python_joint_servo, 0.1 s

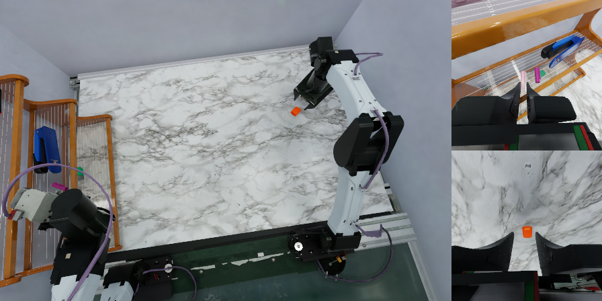R joints -6 139 126 -66 9 50, 491 -348 46, 14 -16 -98, -83 -56 -2, 51. L joints -1 50 30 -8 -60 -26, 238 442 187, 44 87 -24, 89 -45 0, 11. Camera 149 -1 766, 27 -4 -96, -16 -99 0
right.servo_j([-0.100, 2.425, 2.194, -1.151, 0.154, 0.867])
right.gripper.move(0.051)
left.servo_j([-0.015, 0.881, 0.520, -0.142, -1.045, -0.449])
left.gripper.move(0.011)

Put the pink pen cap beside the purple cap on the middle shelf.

right.servo_j([-0.098, 2.472, 2.204, -1.165, 0.149, 0.860])
right.gripper.move(0.052)
left.servo_j([-0.015, 0.890, 0.517, -0.134, -1.045, -0.449])
left.gripper.move(0.000)
